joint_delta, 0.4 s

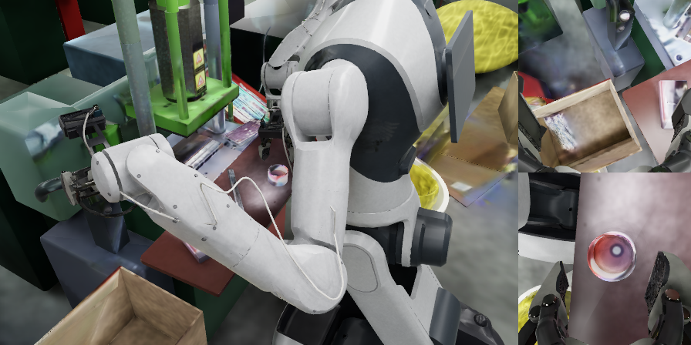R joints 8 -47 -30 -121 -17 -19 40, 220 -44 194, -22 44 -87, 97 17 -16, 79. L joints 101 -53 -144 -121 12 -33 -80, 357 445 419, 76 -30 -58, -40 -92 -4, 121. Camera -201 840 922, 38 -69 -62, -87 -48 1

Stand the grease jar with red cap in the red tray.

R475491490517471507483501
